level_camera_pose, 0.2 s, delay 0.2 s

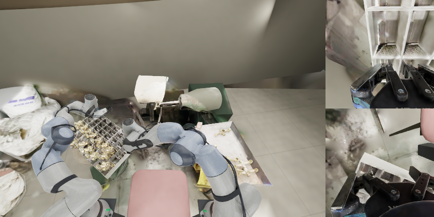R -239 1126 513, -6 99 -8, -19 -9 -98, 88. L -641 1132 837, -25 96 15, -59 -3 -80, 24. Camera 1672, 1 77 64, 100 -1 0
R440781378494599492481491402088 L340783459475596515441497420024

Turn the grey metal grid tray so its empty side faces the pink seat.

R439783377496600495469494405088 L340783459475596515441497420023
